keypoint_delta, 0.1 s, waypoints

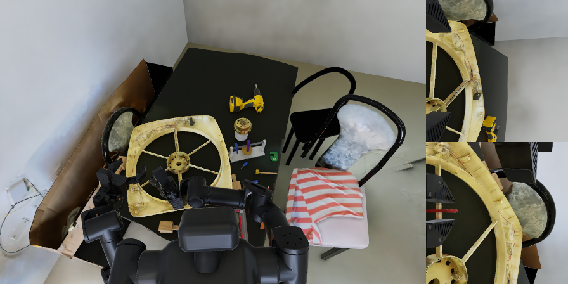R -301 1082 552, -55 53 64, 77 3 63, 25. L -375 965 571, 25 27 93, 97 -2 -25, 108. Camera 1185, -1 82 57, 100 2 0

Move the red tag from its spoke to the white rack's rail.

R492506508498501496504501502
